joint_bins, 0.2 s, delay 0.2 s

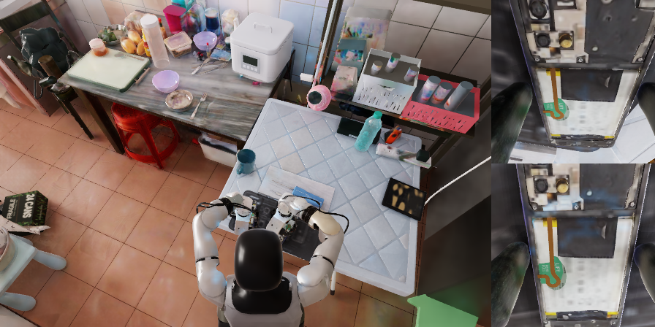R joints -79 -42 75 22 -3 -15 76, 279 -97 43, -13 8 -99, 59 81 -2, 74. L joints -106 32 -114 30 17 -43 -45, 313 47 48, 13 1 -99, 15 99 3, 75. Camera -160 27 1158, 55 1 -83, -1 -100 -2

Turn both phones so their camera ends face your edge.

128 136 129 140 124 117 126 184 130 118 126 149 157 110 163 185
